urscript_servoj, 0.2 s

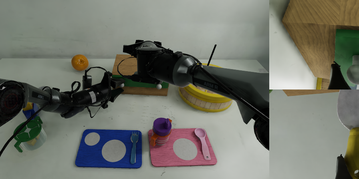R joints 40 123 -101 -79 41 -83, 537 -29 232, 94 -4 -34, 7 99 8, 26. L joints -13 129 -71 43 -47 -114, 520 65 78, 69 -68 -25, 18 -18 97, 35. Camera 12 19 520, 74 -1 -67, -1 -100 1
servoj([0.6949, 2.1495, -1.7648, -1.3748, 0.7146, -1.4421]) # right
rq_move(189) # right
servoj([-0.2202, 2.2565, -1.2360, 0.7528, -0.8255, -1.9880]) # left
rq_move(165) # left

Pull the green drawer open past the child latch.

servoj([0.6953, 2.1538, -1.7625, -1.3770, 0.7170, -1.4384]) # right
rq_move(220) # right
servoj([-0.2215, 2.2576, -1.2479, 0.7504, -0.8169, -2.0041]) # left
rq_move(162) # left
